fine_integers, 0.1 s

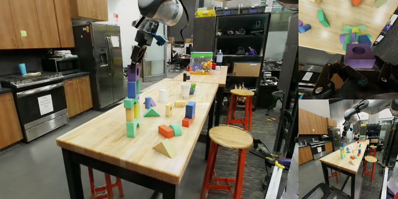R 666 -16 314, 29 16 -94, -48 88 0, 87. Camera 88 580 424, 61 -74 -30, -77 -63 -1
66612,-1601,31444,-6876,27207,1263,8725

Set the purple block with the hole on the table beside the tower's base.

66672,-1618,31500,-6894,27172,1265,8758
